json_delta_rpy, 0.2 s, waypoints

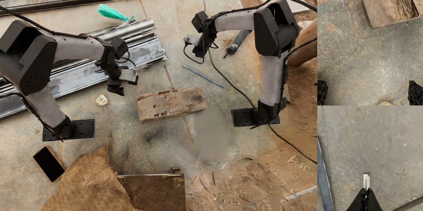R 373 -219 56, 2 1 -100, 82 -57 1, 4. L 192 180 108, -27 -22 -94, -95 21 23, 84. Camera -88 65 828, 24 -6 -97, -8 -100 4

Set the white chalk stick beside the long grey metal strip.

{"right": {"position": {"x": -8.4, "y": -7.6, "z": -26.1}, "rotation": {"roll": -0.1, "pitch": 1.5, "yaw": 0.3}, "grip": 0.00}, "left": {"position": {"x": -0.4, "y": 0.9, "z": -0.6}, "rotation": {"roll": 0.1, "pitch": -0.1, "yaw": 0.1}, "grip": 0.91}}
